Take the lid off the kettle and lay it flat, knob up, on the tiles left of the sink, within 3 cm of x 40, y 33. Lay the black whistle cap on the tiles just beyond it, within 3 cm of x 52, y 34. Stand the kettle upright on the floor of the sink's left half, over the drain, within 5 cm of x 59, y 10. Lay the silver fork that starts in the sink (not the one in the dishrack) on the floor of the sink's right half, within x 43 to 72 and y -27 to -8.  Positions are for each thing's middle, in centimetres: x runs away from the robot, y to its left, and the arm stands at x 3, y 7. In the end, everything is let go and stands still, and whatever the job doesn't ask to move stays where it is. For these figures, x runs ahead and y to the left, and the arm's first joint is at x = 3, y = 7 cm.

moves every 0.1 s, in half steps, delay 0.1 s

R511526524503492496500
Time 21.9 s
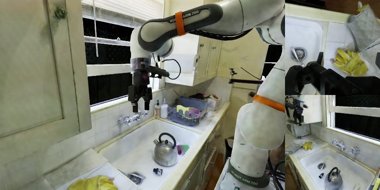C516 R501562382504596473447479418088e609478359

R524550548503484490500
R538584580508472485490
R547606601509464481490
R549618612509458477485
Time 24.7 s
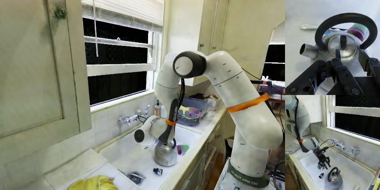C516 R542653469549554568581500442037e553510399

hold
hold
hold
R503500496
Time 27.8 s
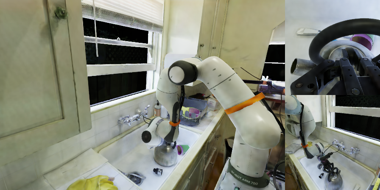C516 R552662482549554568581501442016e552517406

R502486498498500500485
R502470498
R500460498
R502448498
R503448494
R503454490
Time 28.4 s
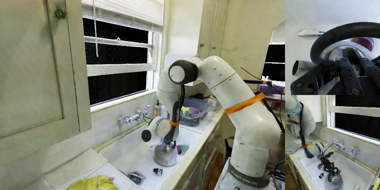C516 R551660483548554569581502442016e553516406

R499462478
R495470465
R481472445
R468470427
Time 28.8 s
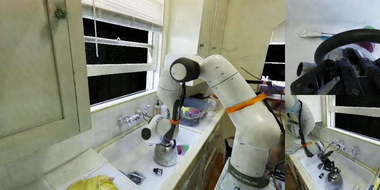C516 R549659482547555569582502442016e553514405

R458458411499502494490
R453446403501502492490
R455434403501502492490
R462428408501502492490
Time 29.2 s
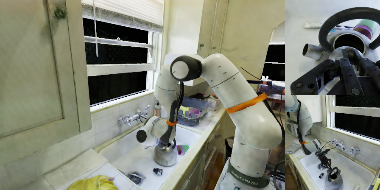C516 R540657471546556568582503442016e552513401

R485436433501502492490
R504448458499502490490
R517460476499504490490
R522466485499504490490
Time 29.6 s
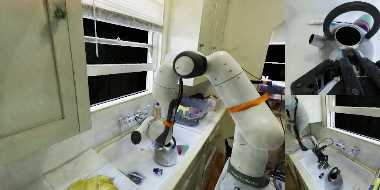C516 R535653464546556569582503443016e552510396

R522470485499504492490
R520470485499504492490
R514472486499502494490
R508478489
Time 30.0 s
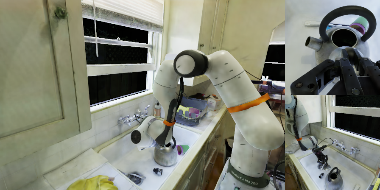C516 R537651463549555568581501441016e553508396

R503486492
R501494496
hold
R498504500
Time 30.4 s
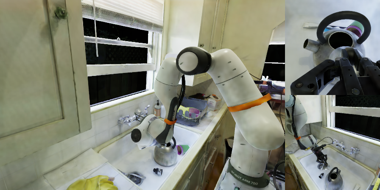C516 R538649462549555568581500442015e554507395

R498506502
R498504502
R498504502
R498504502
R498504502
R498504502
R498504502
R498504502
R498504502
R498504502
R497504504
R497504504
R499504504
R500502502
hold
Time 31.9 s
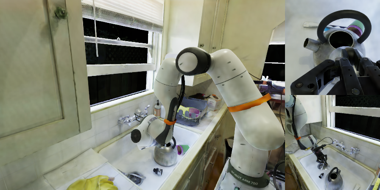C516 R537649462549555568581500442015e553507395

hold
hold
R485494466502494500490
R467488431502488500490
R447482386502480500490
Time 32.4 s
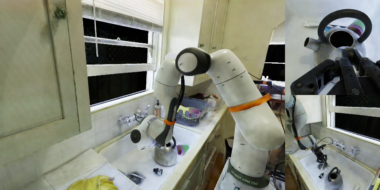C516 R535650460548555569582499443015e552507393

R437474354502474502490
R433466339502470502490
R437458338502470502490
R439454342502470502490
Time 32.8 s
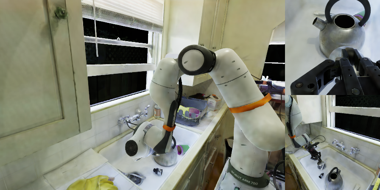C516 R523649437537554575590499456015e550505384

R440454347501472504490
R440456350499472504490
R440456350499470504490
R439458352502470502490
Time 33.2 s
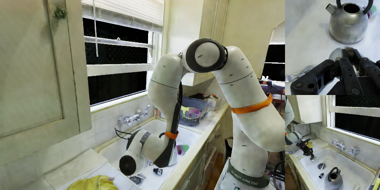C516 R512645413525555580596499471015e550503373

R437458352502470502490
R431460353502470502490
R427462353500470502490
R425470357500470500490
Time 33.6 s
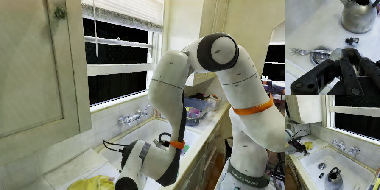C516 R502640389511555583599501486015e550502364

R426480361500472498490
R445522402500478498490
R464560441501486496490
R482580481501492496490
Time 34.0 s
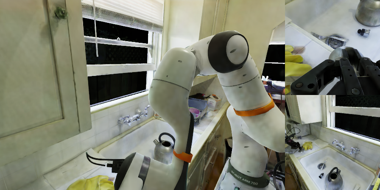C516 R494639370500555584600501499015e548505357

R486582502
R483556510
R481532507
R480512501499496506490
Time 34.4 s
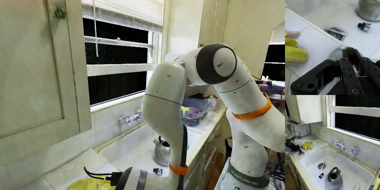C516 R495649371502554584600497499015e542511356

R482504500499496506490
R484504500499496506490
R486504500499496506490
R488504500499496504522
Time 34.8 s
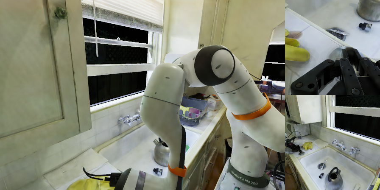C516 R493649371501554584600499499015e542512356

R492504499497498504522
R494504499498498502522
R496504497498500502514
R500502500498500500505
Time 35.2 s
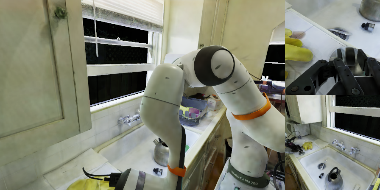C516 R492649371500554584600500500038e542512356

R500502498
hold
hold
hold
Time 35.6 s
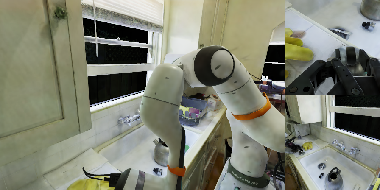C516 R492650371499555584600500500038e542511356

R505464507500504502500
R509428511497508504500
R528426544492530517500
R552432578484552528500
R573456605479568537508
R583480616476574543508
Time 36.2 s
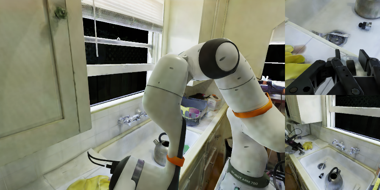C516 R494642378508559580597512481039e547505361

R589494617474578545510
R592502609476578545500
R589508603476580545506
R587514599476578545500
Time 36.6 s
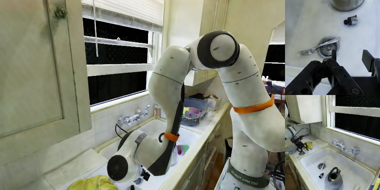C516 R503645397522572566578528443050e554499372

R584524594476578545500
R584534594476580545500
R582548592476580545500
R580558592476580545500
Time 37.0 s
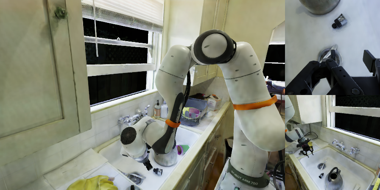C516 R512650412525584549547534418052e559496381

R576574591476580545505
R572588591476580543505
R566606590478578541500
R562620591478576541500
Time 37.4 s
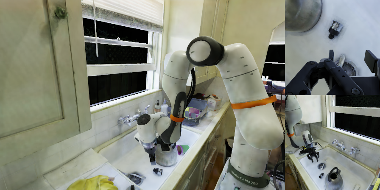C516 R524662430518595525496527404057e561501395

R549618581481566536500
R538612574484556532500
R518578547489536521500
R503548523494520511500
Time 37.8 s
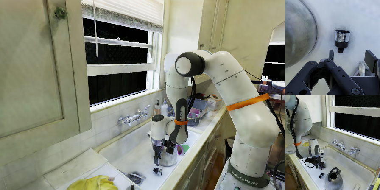C516 R533677442506599513463514408057e560511408

R491522505497510504500
R488506500
R490500499
R494500497
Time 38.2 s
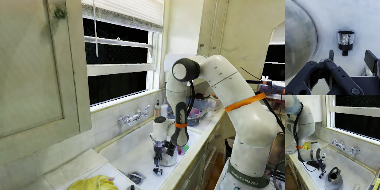C516 R532680443505599512460512409057e559515412

hold
hold
R506502501
R508502503
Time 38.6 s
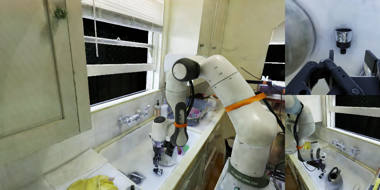C516 R531680442504599511459512410057e559515412

R506500503
hold
hold
hold
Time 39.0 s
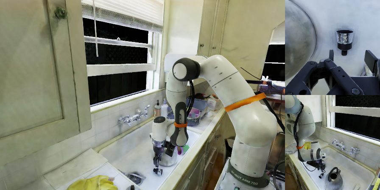C516 R532680443505599511458512410057e560515413

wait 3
R502530502
R503560506500496500500
R503592508
R499614510
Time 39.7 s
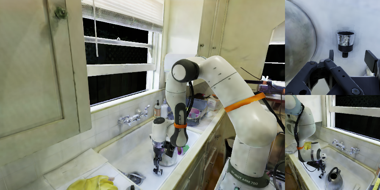C516 R533684443507599511459513410057e557520413

R495610507
R493596509
R491564509
R490536511
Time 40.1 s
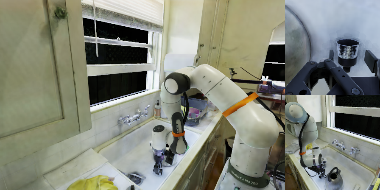C516 R534698443507599510460513409057e551531415

R491516509
R491504507
R493502505
R494502503
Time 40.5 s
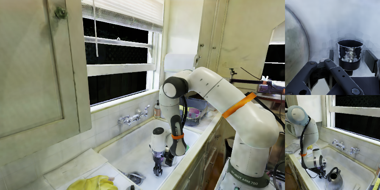C516 R533700444507599511461513409057e549534415

R498504500499500504460
R498504498500500502460
R500504498500500500460
R500502500500500500460
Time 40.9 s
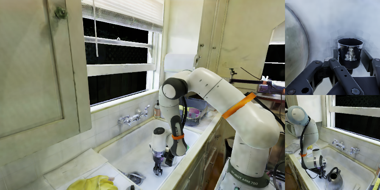C516 R533700445505599511460512409039e548535414

R500500500500500500462
R500500500500500500462
R497470495500500500462
R495440491
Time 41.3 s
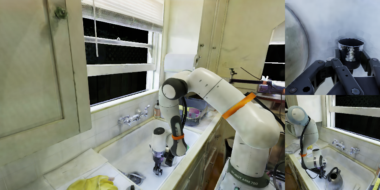C516 R532700445505599511460512409039e549533414

R485398480
R479360465
R483350459
R493354461
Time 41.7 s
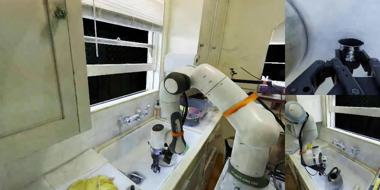C516 R526689442502599512459511410039e552525412

R510390469499496494490
R523428479499496494490
R530458486499494492490
R528476490499494492490
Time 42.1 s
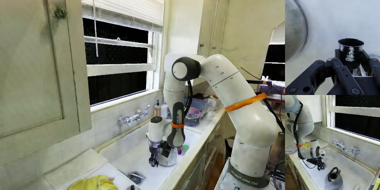C516 R524678439502599512458512410039e558514410

R523480493499494494490
R519480496499494494490
R514480500499496496490
R510482501
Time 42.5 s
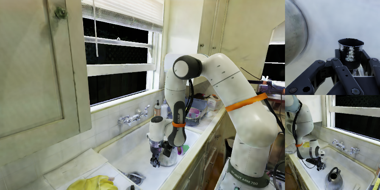C516 R527677438504599511460512409039e559512410

R506488501
R502494498
hold
R496504497
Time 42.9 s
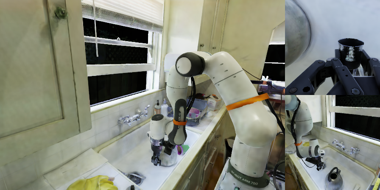C516 R528675438505599511461512409039e562510410

R496506499
R498506502
R498506502
R498506502
R498506502
R498506502
R498506502
R498506502
R498504502
R497504504
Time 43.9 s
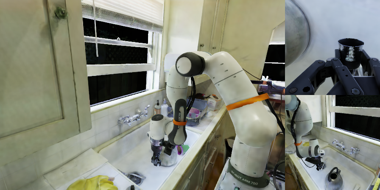C516 R528675438505599511461512409039e561510410

R497502504
R497502504
hold
hold
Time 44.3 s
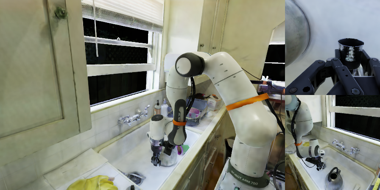C516 R528675438505599511461512409039e561510410

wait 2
R482474483
R462448467498502500490
R437416443498502502490
R427388427498502502490
